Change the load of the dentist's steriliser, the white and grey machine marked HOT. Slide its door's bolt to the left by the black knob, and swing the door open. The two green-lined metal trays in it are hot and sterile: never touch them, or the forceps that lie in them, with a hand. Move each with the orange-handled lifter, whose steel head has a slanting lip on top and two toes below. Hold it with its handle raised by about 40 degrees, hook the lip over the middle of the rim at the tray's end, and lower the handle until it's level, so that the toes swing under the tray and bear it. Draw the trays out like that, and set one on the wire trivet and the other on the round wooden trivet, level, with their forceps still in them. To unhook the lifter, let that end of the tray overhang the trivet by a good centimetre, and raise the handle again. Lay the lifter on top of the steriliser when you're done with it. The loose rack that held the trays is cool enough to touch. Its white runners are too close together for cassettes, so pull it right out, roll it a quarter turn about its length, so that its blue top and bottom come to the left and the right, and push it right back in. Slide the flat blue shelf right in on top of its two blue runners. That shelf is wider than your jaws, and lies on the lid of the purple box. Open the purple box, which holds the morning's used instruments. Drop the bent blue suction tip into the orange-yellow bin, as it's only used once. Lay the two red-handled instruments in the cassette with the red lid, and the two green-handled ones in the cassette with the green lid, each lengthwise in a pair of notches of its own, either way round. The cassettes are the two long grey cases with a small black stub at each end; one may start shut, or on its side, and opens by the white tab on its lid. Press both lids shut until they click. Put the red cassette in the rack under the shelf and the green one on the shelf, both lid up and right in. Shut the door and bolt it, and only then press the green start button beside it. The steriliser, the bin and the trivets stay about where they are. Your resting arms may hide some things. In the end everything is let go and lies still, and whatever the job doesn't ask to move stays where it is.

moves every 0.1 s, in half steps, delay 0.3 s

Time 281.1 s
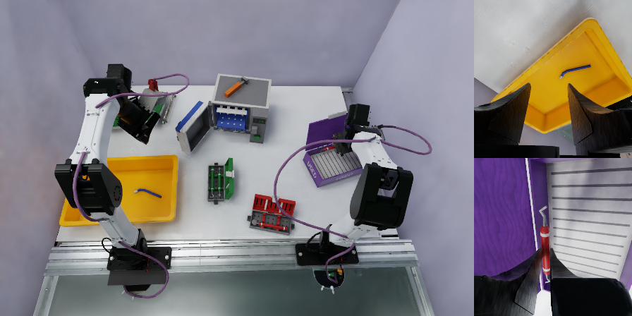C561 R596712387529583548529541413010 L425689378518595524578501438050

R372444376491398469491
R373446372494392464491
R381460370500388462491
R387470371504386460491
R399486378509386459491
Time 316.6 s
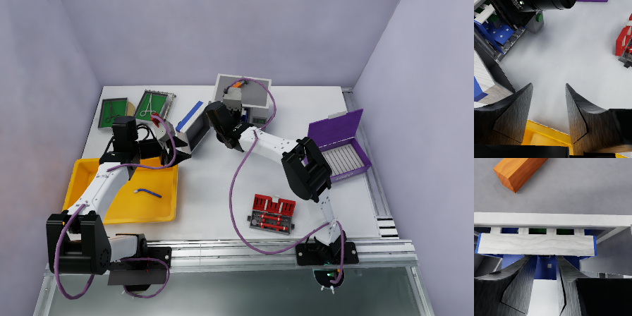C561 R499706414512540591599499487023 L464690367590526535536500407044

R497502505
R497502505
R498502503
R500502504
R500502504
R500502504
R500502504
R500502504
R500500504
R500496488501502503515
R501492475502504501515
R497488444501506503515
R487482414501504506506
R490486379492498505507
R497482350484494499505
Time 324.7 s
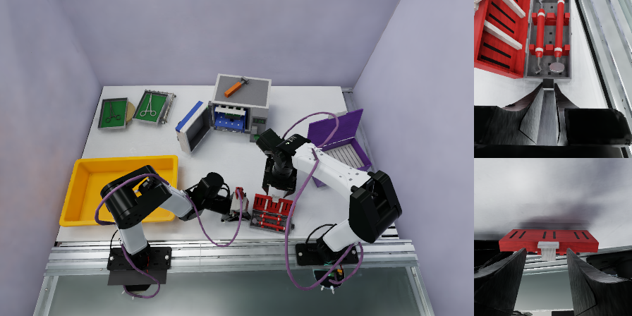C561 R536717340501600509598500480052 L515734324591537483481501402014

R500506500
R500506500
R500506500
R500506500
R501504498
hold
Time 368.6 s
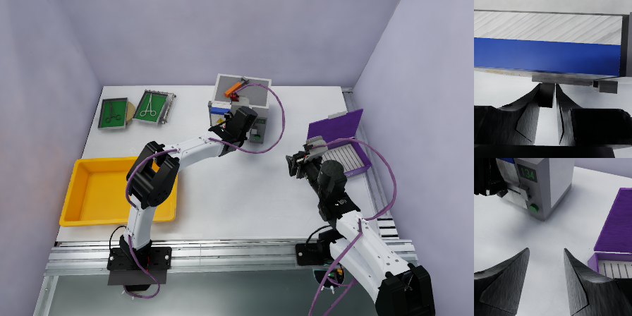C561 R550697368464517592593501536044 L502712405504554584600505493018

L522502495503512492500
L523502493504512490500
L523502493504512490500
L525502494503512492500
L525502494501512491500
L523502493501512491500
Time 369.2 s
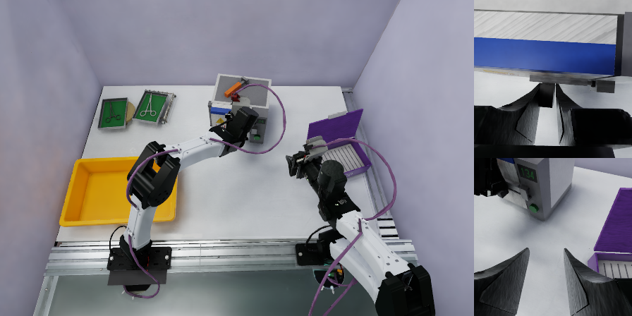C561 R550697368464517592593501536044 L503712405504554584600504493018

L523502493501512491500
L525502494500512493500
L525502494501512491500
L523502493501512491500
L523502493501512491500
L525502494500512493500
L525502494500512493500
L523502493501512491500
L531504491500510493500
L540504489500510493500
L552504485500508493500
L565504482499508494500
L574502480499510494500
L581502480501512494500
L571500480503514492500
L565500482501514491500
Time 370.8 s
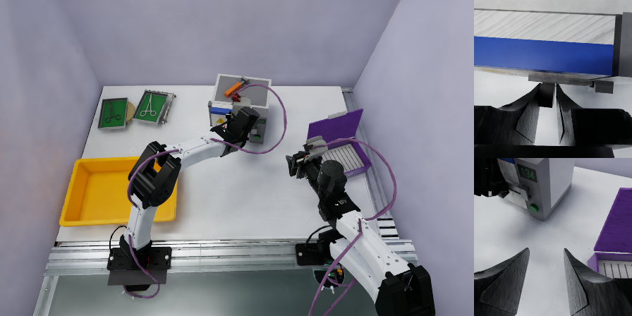C561 R550697368464517592593501536044 L504712404503554584600505494018

L553498486502516489500
L547496489503516488500
L531496496503518488500
L516496501504518486506
L503500502503516488500
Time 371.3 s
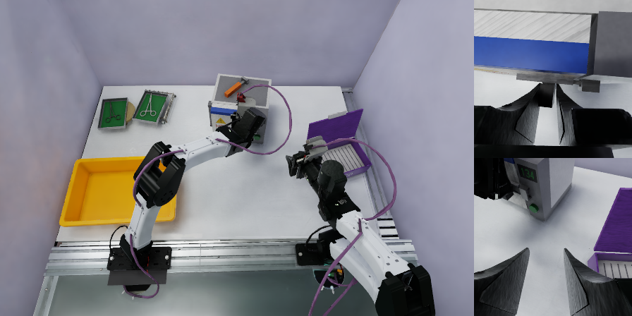C561 R550697368464517592593501536044 L507712404502554584600505494019

L490502501501514491500
L491502499500512493500
L493502500498512496500
L494502499497510498500
L496502500497510498500
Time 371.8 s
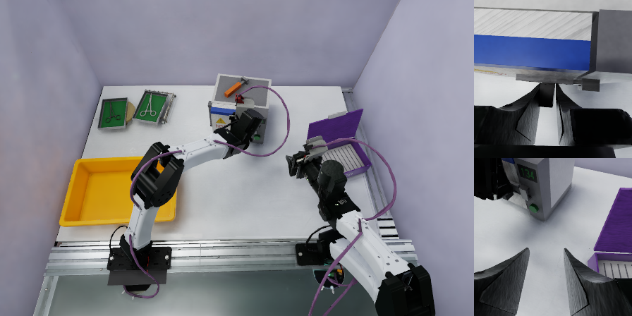C561 R550697368464517592593501536044 L507712404505552585600502492017

L496502500497510498500
L496502500497510498500
L497502498497510498500
L497502498497510498500
L496502500497510498500
L496502500497510498500
L497502498497510498500
L497502498497510498500
L496502500497510498500
L498500496497510498514
L498500492497510498509
L507500488497508498506
L524492484498508496500
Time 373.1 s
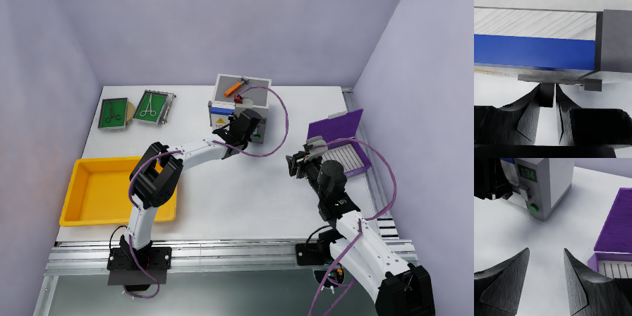C561 R550697368464517592593501536044 L506712404506552586600502492018

L539494479498508496500
L555494473497508498500
L565492472498510496500
L573490473499514494500
L567484476500518488500
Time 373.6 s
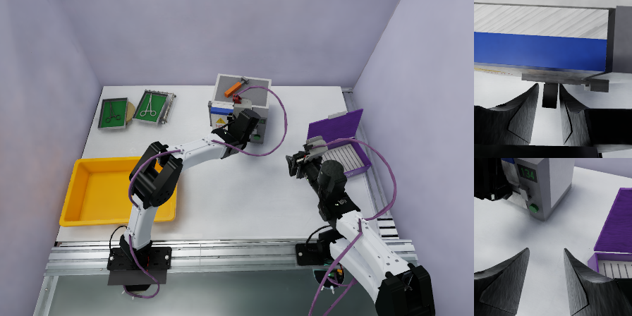C561 R550697368464517592593501536044 L505713404504553585600503494027

L562484480501522484500
L547482485502524482500
L533482488502524482500
L522486488501522484500
L510488487498520485500
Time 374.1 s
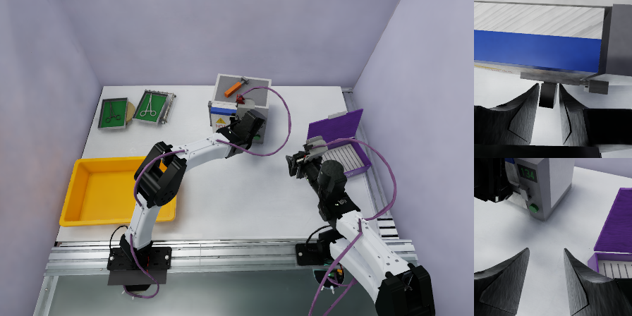C561 R550697368464517592593501536044 L505713404498553585600508497026

L510488487497520489500
L513486487496518491500
L513486487497518493500
L513486487496516495500
L513486487496516495500
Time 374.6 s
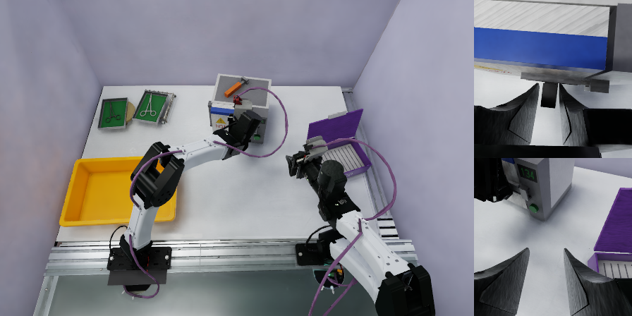C561 R550697368464517592593501536044 L505713404502551586600503495026

L513486487496516495500
L513486487498516496500
L513486487499512497500
L515488488499510497500
L515488491499506497500
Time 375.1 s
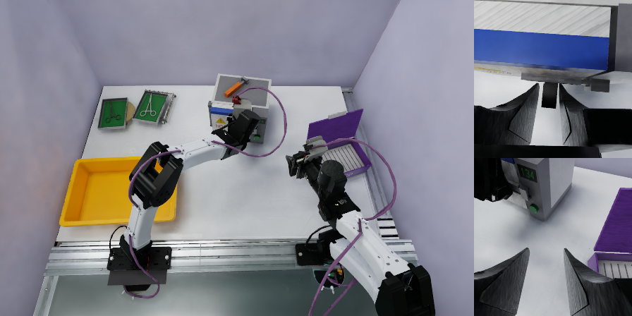C561 R550697368464517592593501536044 L505714404505552585600502493026

L512488491
L514490492
L513492494
L513494494
L512496496
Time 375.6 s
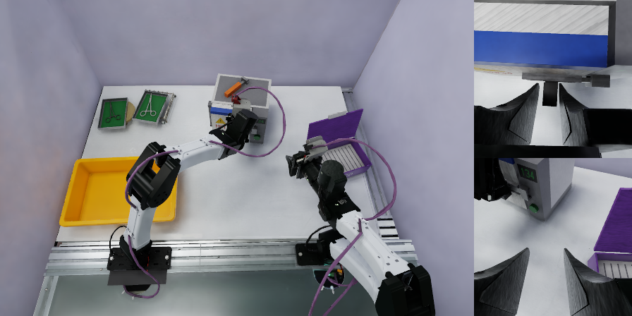C561 R550697368464517592593501536044 L504713403508553584599502489026

L512496496
L511496497
L511496497
L510496499
L507496500
L506496501
L506496501
L506496501
L503496502
L503496502
L502496504
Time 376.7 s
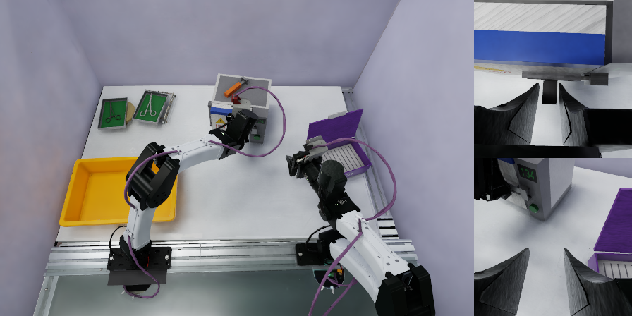C561 R550697368464517592593501536044 L504713403508553584599502489026

L501498503
L502500501
hold
hold
L504504500499500502510
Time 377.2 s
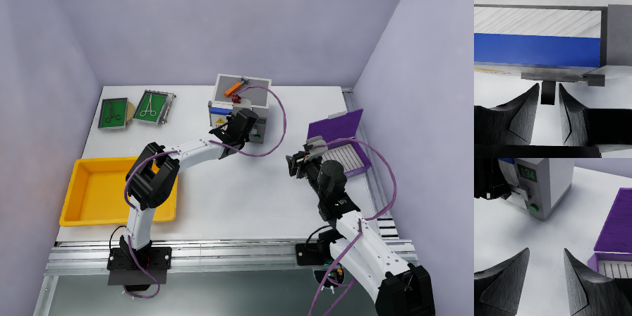C561 R550697368464517592593501536044 L505712403509553584599501489026

L510504499499500502510
L521504497499500502507
L528510494
L537520490497498505500
L543532491495498508500
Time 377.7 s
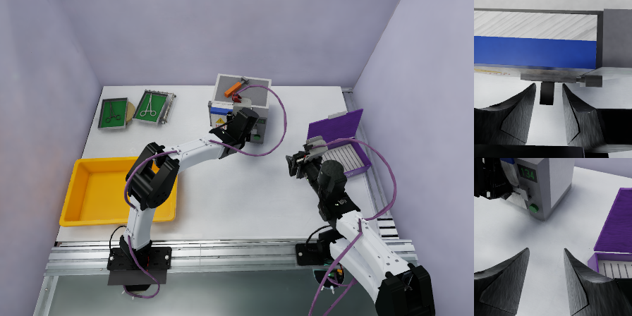C561 R550697368464517592593501536044 L506710403509552585599500489035

L555534492496500507500
L567532487
L566528489498506496500
L574524491499508490500
L574524491500510486500
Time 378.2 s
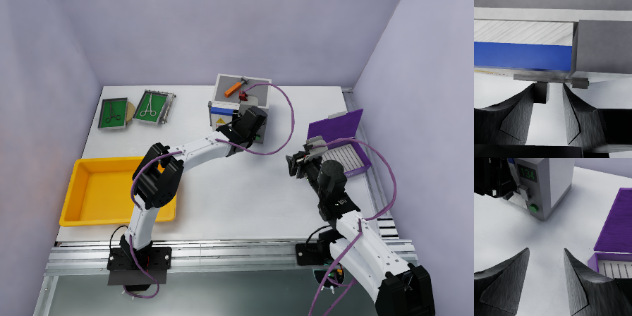C561 R550697368464517592593501536044 L509708403504552585600505492036

L574524491501512484500
L568522493501514479500
L563522494501514479500
L550520496502516478500
L538520500502516478500
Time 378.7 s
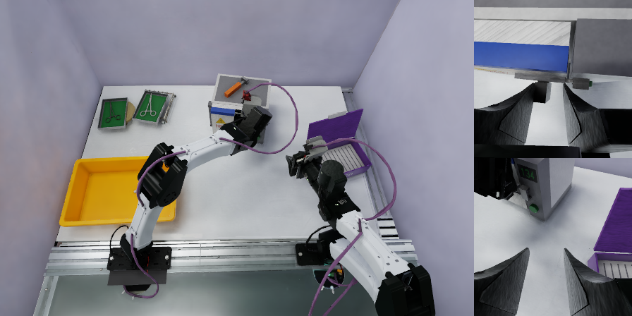C561 R550697368464517592593501536044 L509708403499553585599510494037

L522520502502516478500
L508522503500516481500
L500524500497514486500
L493528496495512492500
L493526496495508497500
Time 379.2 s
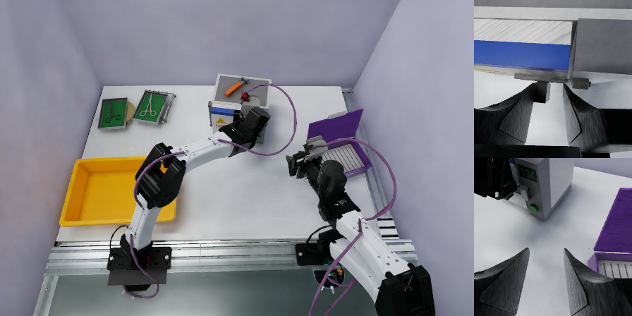C561 R550697368464517592593501536044 L509708403502551586600506493037

L494524499497506498500
L496518500
L496518500
L494516499
L494516499
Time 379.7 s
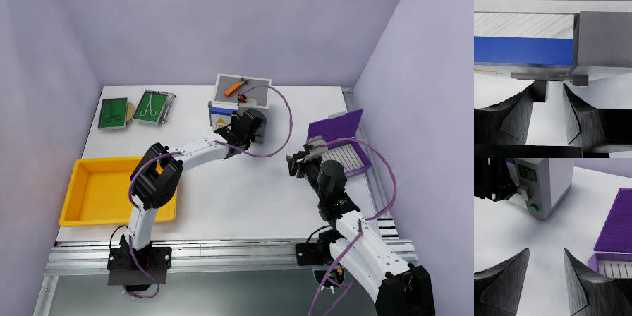C561 R550697368464517592593501536044 L509710403508552585599501489036

L493514500
L494510501
L496504502
L496500502
L496500502
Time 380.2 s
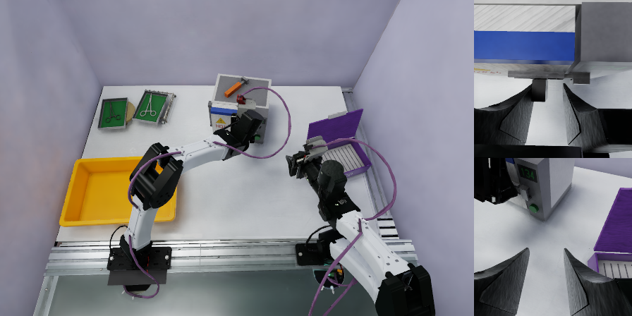C561 R550697368464517592593501536044 L509712402511553584599500487036

L496498502
L496500502
L496500502
L496500502
L496500502
L496500502
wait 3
L497500501499498502508
L497498501499498502508
L497500501499500502506
L497498501
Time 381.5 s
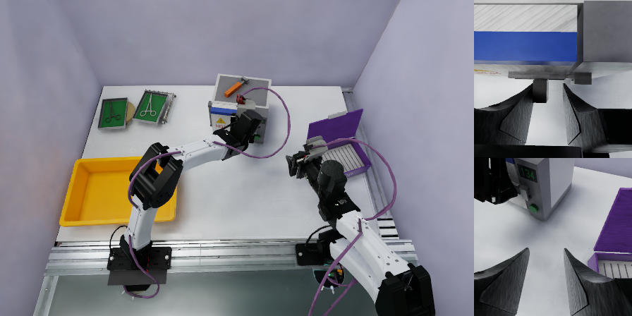C561 R550697368464517592593501536044 L509712403511553584599500487037

hold
L500500500
L498496485500498500500
L495492471
L492492445504496498500
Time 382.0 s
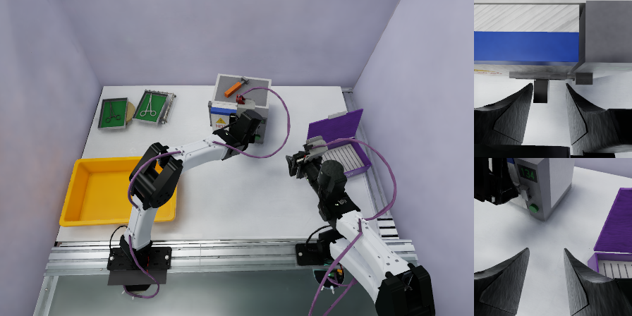C561 R550697368464517592593501536044 L509712403510553584599501487043

L493492420505496496500
L511494422517496492500
L537490436528498485500
L561496467544496478486
L572502490556494474486
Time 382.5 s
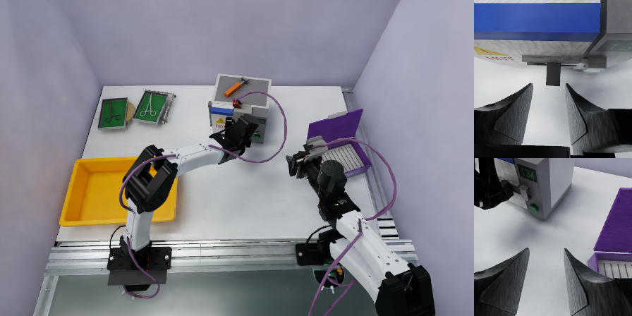C561 R550697368464517592593501536044 L505712395507553585599504489043

L576518502553496479481
L571546507543498487490
L550572510524502499483
L532576513510504506488
L518556520503506507488
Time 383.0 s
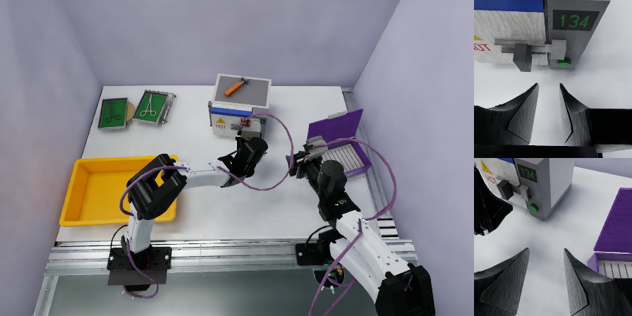C561 R550697368464517592593501536044 L517713390512528595599497488022

L515538528501504506495
L515520533503502499492
L513516532
L513520517
L513524506498506499500
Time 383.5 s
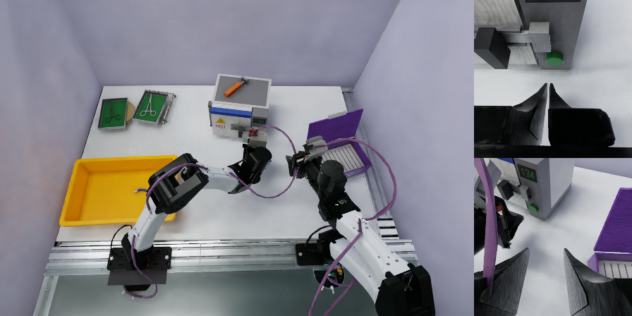C561 R550697368464517592593501536044 L520721394511524596599502489000

L516526501498506499500
L515526498498508499500
L515526498498508499500
L515526498498508499500
L514524497497506501500
L509518496
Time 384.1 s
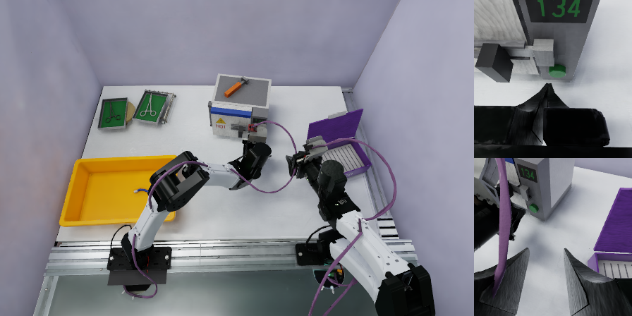C561 R550697368464517592593501536044 L520720397510523597599501490000

L506504499
L506496499
L504494500
L503494499
L503494499
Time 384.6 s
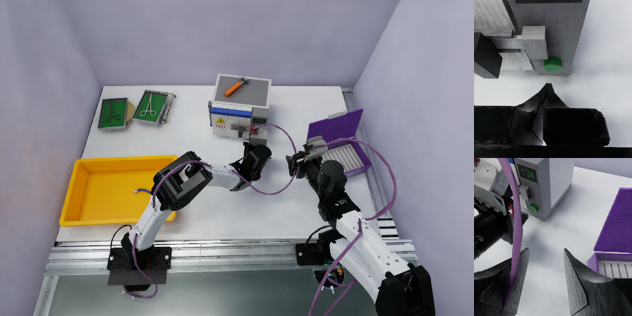C561 R550697368464517592593501536044 L521724396512525596599501487000

L501496498
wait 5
L502498504
L503498511
L503500518499502502500
L500506526
L495514530497502505500
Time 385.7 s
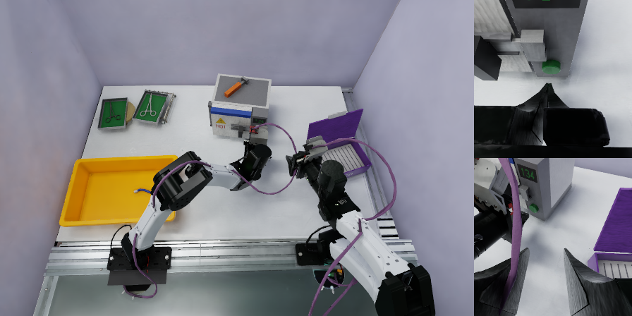C561 R550697368464517592593501536044 L522723397513524596599500487000

L490522536496500507500
L484524533494498506500
L488522528494498506500
L487522520494500506500
L487522518497500505500
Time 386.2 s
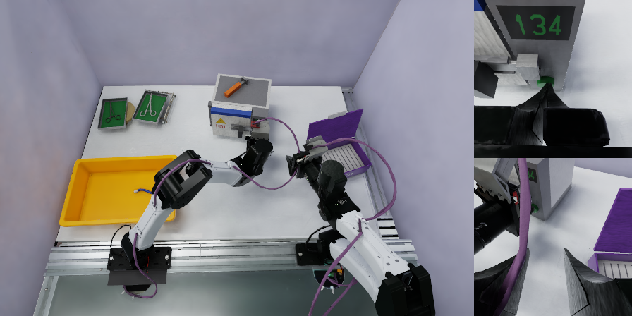C561 R550697368464517592593501536044 L524720401514521597599498486000

L485522517
L483522516
L483522516
L483522516
L483522516
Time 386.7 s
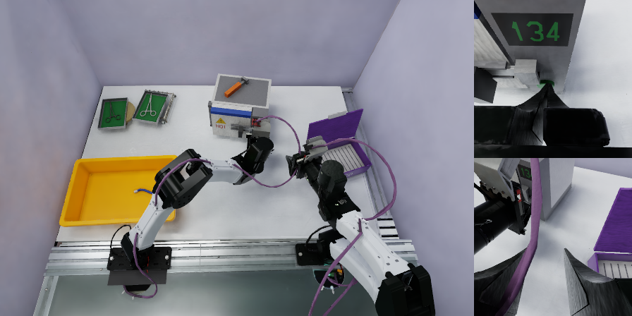C561 R550697368464517592593501536044 L524720402514522597599499486000

L485522512
L484520511495496504500
L484520511496496502500
L484520511495496504500
L484520511495496504500
L484520511496496502500
L484520511496496502500
L484520511496496502500
L484520511496496502500
L484520511496496502500
L479518496496494502500
L477516481497492501500
L468510449497492501500
L460504416498492499500
L440484388496492502529
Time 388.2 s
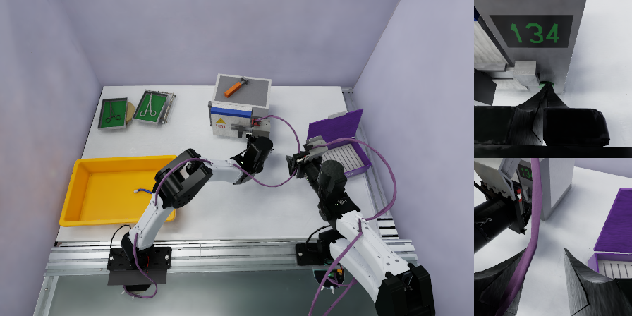C561 R550697368464517592593501536044 L524720402514522596599499485000

L442436377502494497529
L450394384506496490540
L451386397507496488525
L453412419506496490527
L456446435503496495514
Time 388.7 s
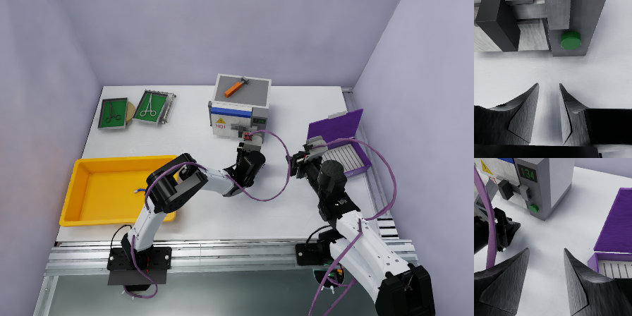C561 R550697368464517592593501536044 L513725388512528595599506486030

L467476454500496500506
L480490464
L486492473
L488492474
L490490475
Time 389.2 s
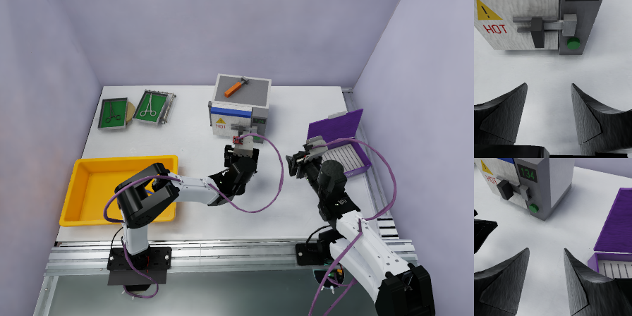C561 R550697368464517592593501536044 L508711378514524596599501486059

L492488479
L496488488
L495494497
L496502500
L498506499
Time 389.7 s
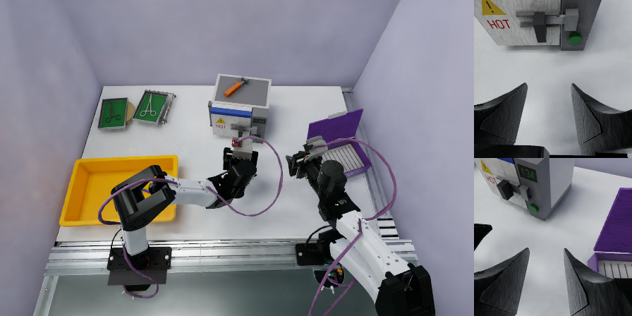C561 R550697368464517592593501536044 L507710375513524596599501486059

L500504500
hold
hold
hold
hold
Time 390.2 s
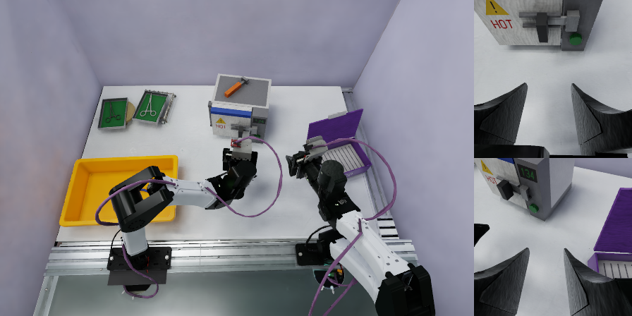C561 R550697368464517592593501536044 L506710375512524596599501487059

hold
hold
hold
hold
hold
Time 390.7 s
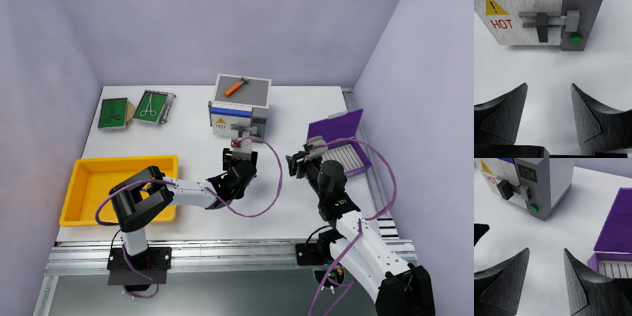C561 R550697368464517592593501536044 L506710375512524596599501487059

hold
hold
hold
hold
hold
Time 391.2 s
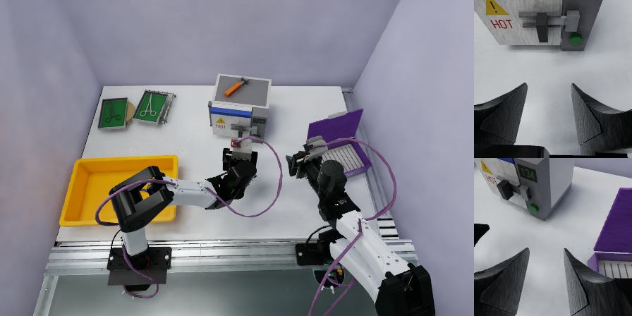C561 R550697368464517592593501536044 L506710375512524596599501487059

done
